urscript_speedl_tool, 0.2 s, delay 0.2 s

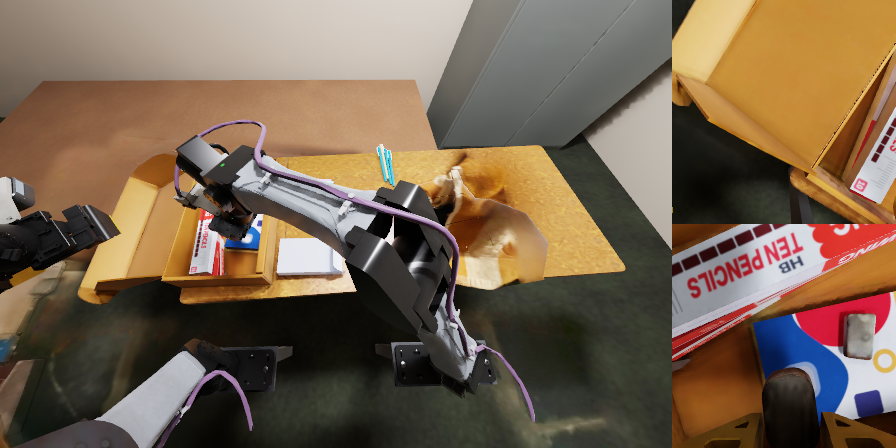R -230 456 230, -44 89 9, 27 3 96, 20. L -419 334 126, -24 91 33, 81 0 59, 93. Camera 565, 1 89 46, 100 -1 0

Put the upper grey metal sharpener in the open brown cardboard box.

speedl(in_tool([-0.029, 0.001, 0.068, -0.01, -0.12, -0.02]), a=5) # right
rq_move(214) # right
speedl(in_tool([0.000, 0.000, 0.000, 0.00, 0.00, 0.00]), a=5) # left
rq_move(0) # left
